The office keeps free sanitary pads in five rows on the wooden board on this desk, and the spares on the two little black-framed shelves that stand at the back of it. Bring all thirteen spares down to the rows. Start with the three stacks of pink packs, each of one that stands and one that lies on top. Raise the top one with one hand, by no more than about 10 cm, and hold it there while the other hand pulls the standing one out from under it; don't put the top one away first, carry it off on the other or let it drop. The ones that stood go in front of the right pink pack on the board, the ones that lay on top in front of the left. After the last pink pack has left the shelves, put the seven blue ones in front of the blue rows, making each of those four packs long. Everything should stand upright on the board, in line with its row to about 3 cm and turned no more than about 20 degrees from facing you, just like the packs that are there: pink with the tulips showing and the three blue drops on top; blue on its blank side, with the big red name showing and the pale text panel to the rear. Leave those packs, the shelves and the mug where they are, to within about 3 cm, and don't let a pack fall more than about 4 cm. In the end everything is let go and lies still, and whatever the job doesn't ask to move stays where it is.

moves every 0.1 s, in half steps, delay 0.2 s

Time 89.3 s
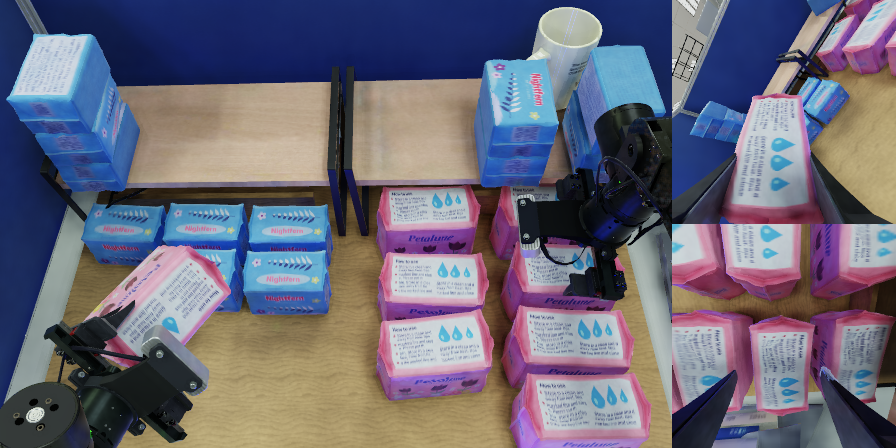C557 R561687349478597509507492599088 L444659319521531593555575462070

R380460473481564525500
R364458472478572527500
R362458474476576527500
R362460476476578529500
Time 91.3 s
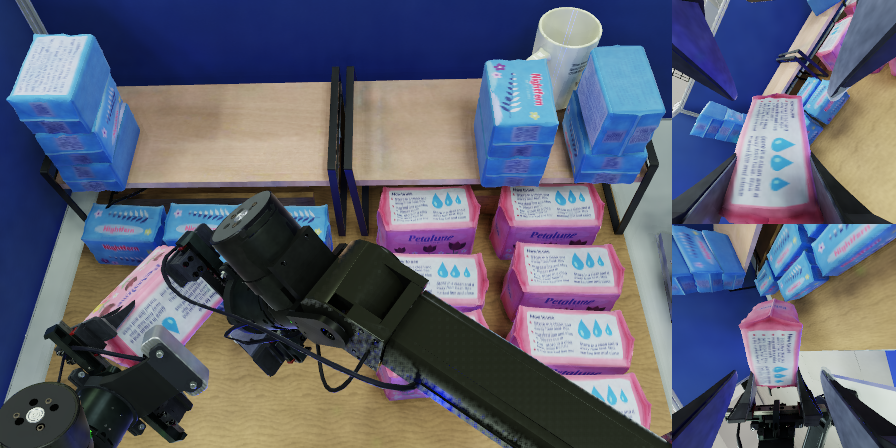C557 R457654323435570531557571458088 L444659319521531593555575462070

R495496514504504502500
R499496510
R500498506
hold
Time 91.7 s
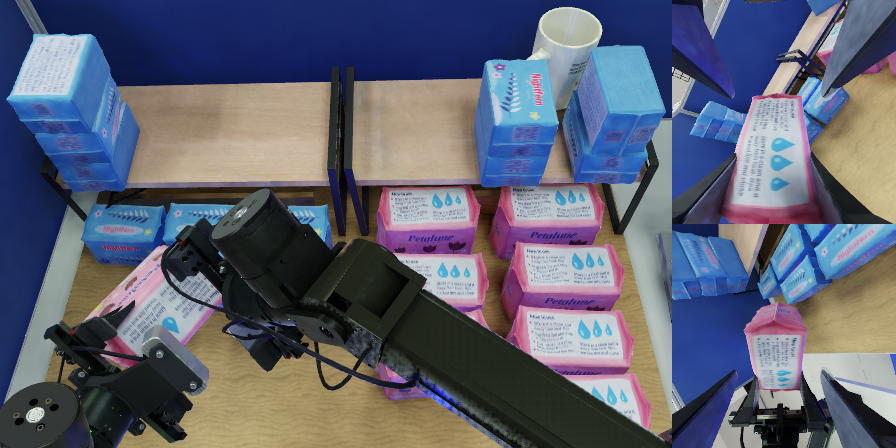C557 R457653325435569533555572458088 L444659319521531593555575462070

hold
hold
R484510505506506498500
R468522508510510495500
R463526510508508496500
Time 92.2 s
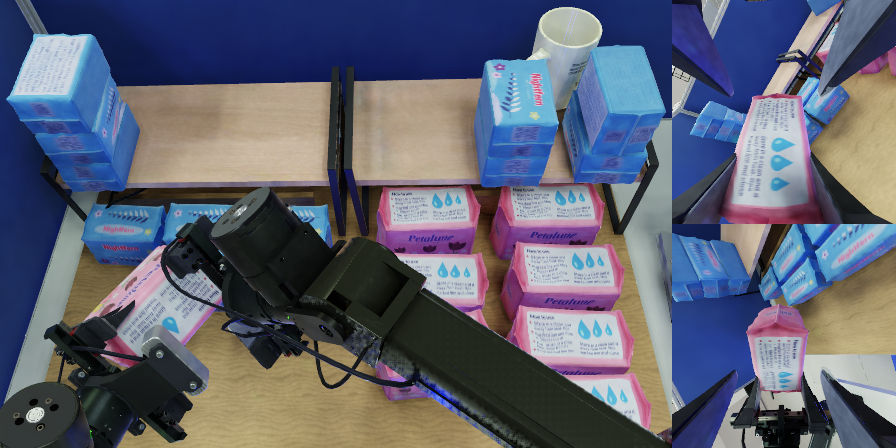C557 R457653326436569534555572458088 L444659319521531593555575462070

R467522514506504498500
R471520520
R471522520
R475520515
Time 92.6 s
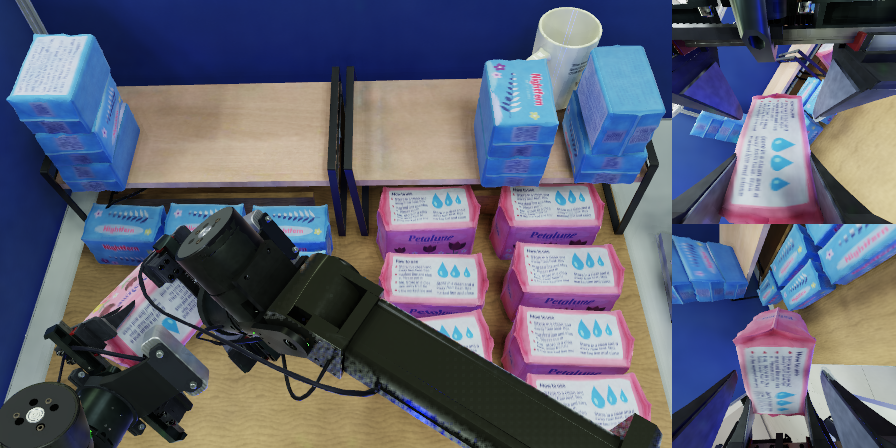C557 R451659328440569539556572459088 L444659319521531593555575462070

R479514511
R484506509
R490502507
R494498502500500502460
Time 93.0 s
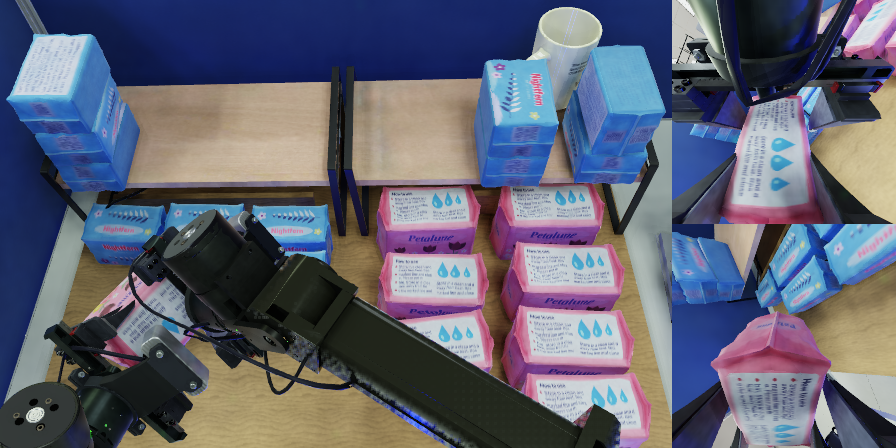C557 R446664331440569540556572459088 L444659319521531593555575462070

R496496500502500502460
R500498500500500502460
R500496500500500502460
R502496500500500500460
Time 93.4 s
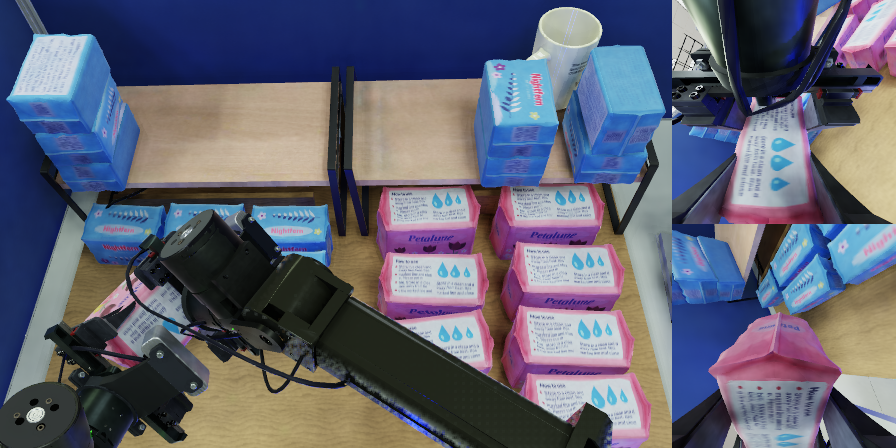C557 R445664331439569540555572459072 L444659319521532593555575462070

R502494500500500500460
R502496498
hold
hold
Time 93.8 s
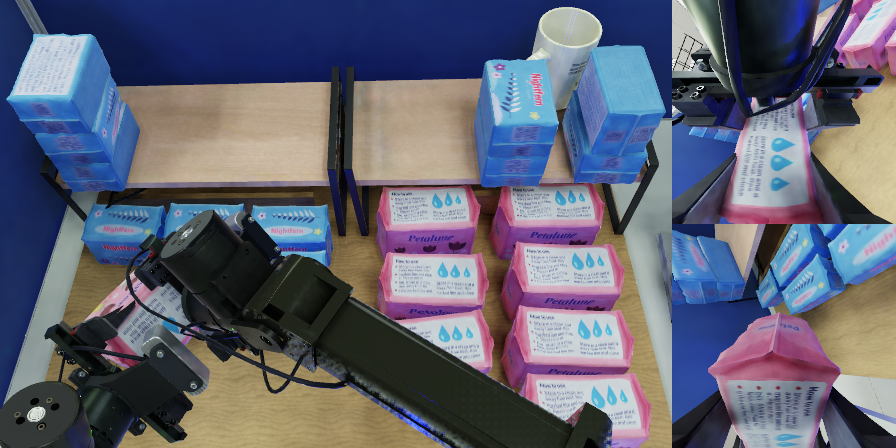C557 R445664332440569540555573459071 L444659319521531593555575462070

hold
L500500500500500500520
L500500500500500500520
L500502500500500500516
R496492502 L500508498
